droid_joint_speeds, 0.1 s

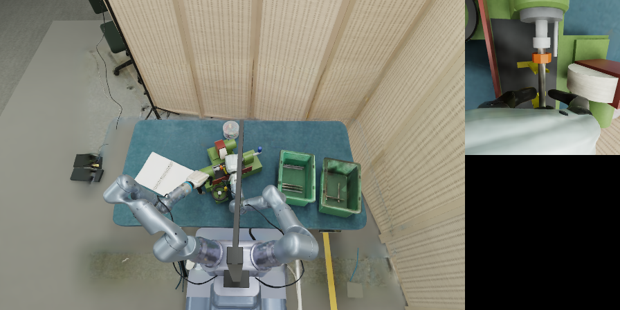R joints 85 -122 21 -59 -15 79 -53, 495 53 118, 31 13 -94, 86 38 34, 16, tips 0 106 103, -20 123 130, -26 79 87, -42 75 79, -59 69 78. L joints -53 -53 4 -125 51 49 17, 329 161 168, -18 -35 -92, 84 -53 4, 45, tips 4 86 124, 21 126 146, 30 69 105, 44 68 91, 58 62 77. Camera -152 -7 1407, 48 3 -88, 3 -100 -2

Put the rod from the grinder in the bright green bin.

[0.00, -0.01, 0.00, 0.02, 0.00, -0.01, 0.00, 0.76, 0.000, 0.000, 0.000, 0.000, 0.000, 0.000, 0.000, 0.000, 0.000, 0.000, 0.000, 0.000, 0.000, 0.000, 0.000, -0.01, -0.02, 0.00, -0.01, -0.05, 0.02, 0.02, 0.49, 0.000, 0.000, 0.000, 0.000, 0.000, 0.000, 0.000, 0.000, 0.000, 0.000, 0.000, 0.000, 0.000, 0.000, 0.000]
